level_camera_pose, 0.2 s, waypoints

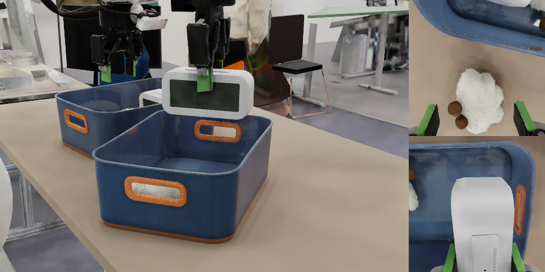R 11 164 803, 1 100 0, 29 0 96, 47. L -190 236 1183, 0 100 0, -53 0 -85, 73. Camera 327, 0 30 95, 100 -1 0
R503541451501600500529500596047 L452559546500600500447500415073

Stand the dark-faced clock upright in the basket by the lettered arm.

R502546451501600500530500596007 L452563546500600500448500415074
